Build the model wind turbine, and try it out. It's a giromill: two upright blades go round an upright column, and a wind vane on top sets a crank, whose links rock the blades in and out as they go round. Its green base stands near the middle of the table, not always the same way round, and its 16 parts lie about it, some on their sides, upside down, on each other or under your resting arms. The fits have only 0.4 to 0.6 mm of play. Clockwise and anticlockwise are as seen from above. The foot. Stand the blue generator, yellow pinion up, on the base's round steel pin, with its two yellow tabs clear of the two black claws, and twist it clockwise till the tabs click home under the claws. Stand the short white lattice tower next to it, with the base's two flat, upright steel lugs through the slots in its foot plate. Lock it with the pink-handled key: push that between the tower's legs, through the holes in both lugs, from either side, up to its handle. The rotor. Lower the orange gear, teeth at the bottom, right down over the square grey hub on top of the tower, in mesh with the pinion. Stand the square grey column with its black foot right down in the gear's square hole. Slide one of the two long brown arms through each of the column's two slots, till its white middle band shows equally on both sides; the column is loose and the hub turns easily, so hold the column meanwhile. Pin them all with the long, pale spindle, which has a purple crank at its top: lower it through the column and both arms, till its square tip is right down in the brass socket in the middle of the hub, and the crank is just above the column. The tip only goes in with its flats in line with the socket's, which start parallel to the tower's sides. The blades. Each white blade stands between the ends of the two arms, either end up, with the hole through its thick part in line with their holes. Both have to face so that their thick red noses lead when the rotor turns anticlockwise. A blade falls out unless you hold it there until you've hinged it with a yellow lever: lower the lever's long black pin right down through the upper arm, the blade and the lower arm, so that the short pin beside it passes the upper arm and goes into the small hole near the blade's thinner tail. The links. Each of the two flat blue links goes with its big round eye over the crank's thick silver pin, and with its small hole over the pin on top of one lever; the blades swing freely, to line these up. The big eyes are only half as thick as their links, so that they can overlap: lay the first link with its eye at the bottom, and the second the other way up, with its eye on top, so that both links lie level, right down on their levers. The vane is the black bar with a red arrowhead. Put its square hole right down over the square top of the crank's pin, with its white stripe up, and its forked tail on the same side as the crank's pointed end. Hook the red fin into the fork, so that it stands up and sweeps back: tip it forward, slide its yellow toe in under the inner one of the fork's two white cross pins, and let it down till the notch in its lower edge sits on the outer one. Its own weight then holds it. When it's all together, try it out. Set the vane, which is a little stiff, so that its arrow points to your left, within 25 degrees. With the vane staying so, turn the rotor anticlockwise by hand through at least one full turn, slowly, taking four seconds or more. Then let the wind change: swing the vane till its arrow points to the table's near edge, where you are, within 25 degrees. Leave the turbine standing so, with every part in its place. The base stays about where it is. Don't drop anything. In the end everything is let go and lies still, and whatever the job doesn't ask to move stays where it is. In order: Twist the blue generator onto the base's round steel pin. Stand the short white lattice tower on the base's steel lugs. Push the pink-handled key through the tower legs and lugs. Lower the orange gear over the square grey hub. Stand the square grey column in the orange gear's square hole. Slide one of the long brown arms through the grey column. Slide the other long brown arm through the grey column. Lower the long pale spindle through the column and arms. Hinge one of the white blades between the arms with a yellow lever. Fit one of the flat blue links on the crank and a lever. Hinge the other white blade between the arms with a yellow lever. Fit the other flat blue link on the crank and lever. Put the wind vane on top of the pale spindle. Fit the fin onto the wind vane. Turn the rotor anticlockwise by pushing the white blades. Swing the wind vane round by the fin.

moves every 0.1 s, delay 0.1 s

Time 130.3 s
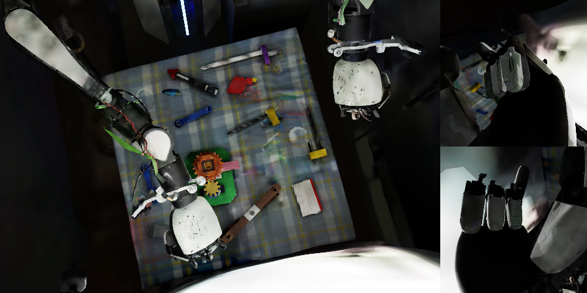C578 R486754257519598493455515588050 L579744332500600508504508400028

R493511499506519496500
R494511501506518496500
R494511503506518497500
R494510505506518497500
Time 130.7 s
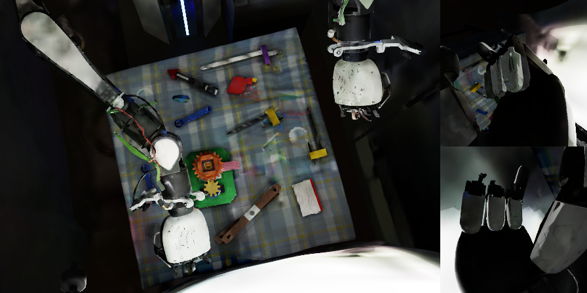C578 R482759257522597496480509598050 L579744332500600508504508400028

R494510507506519497500
R495511509506518497500
R496511511506518497500
R499514508504511498500
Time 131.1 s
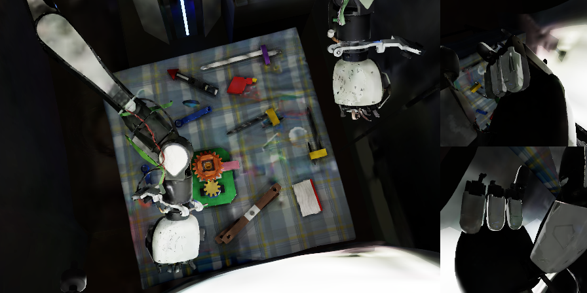C578 R479762260525597497503502600050 L579744332500600508504508400028

R501515503501503500500
R502514501
R501510502
R501508501
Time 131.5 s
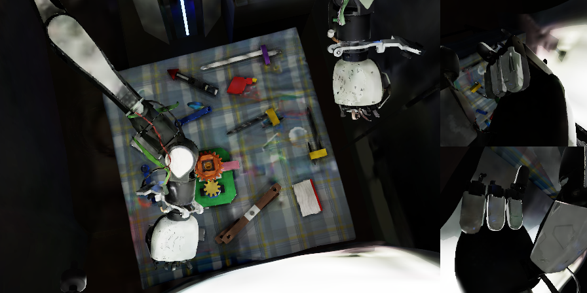C578 R479767261526596497509501600050 L579744332500600508504508400028

R501508500
R501508500
R500509501
R500509500
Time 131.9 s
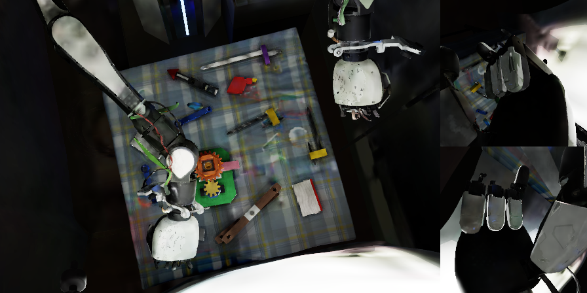C578 R479769261527596497509501600050 L579744332500600508504508400028

R501508500
R501505500
R501502501
hold
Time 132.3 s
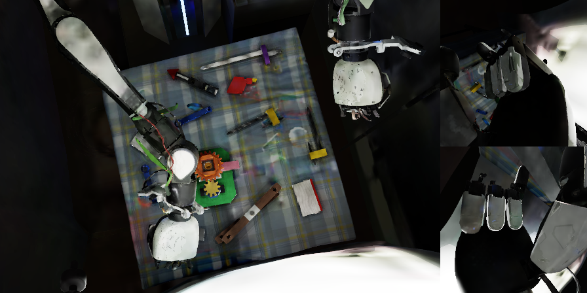C578 R479771261526596497509501600050 L579744332500600508504508400028

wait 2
R500501500
R500503500
R500504500
R500504500
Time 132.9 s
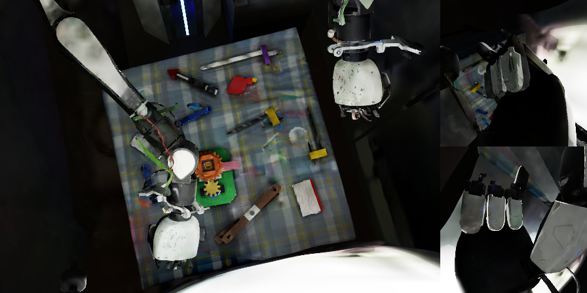C578 R479772261527596497509501600050 L579744332500600508504508400028

R501503500
R501503500
R500503500
R500500500
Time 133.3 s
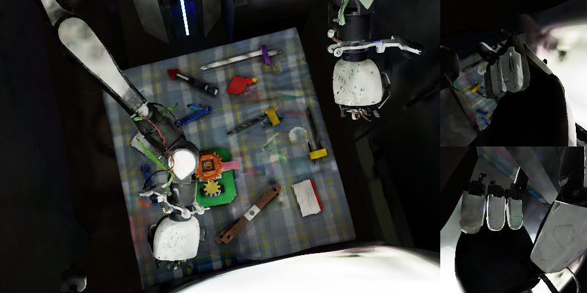C578 R479772261526596497509501600050 L579744332500600508504508400028

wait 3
R501501500500500500488
R501502500500500500488
R501502500500500500492
hold
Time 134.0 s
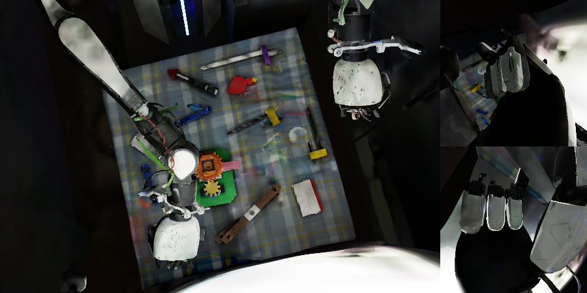C578 R480773261526596497509501600041 L579744332500600508504508400028

hold
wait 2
R500502500500500500489
R500502500500500500489
R500502500500500500492
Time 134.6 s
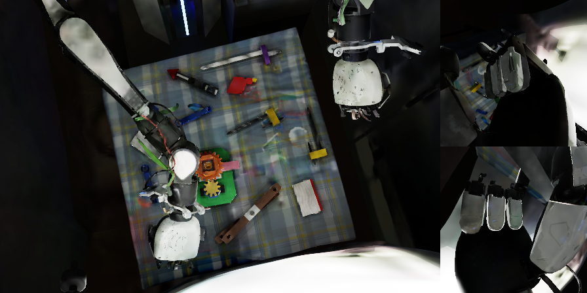C578 R480773261526596497509501600032 L579744332500600508504508400028

hold
hold
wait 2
R498500500500500500494
R498500500500500500494
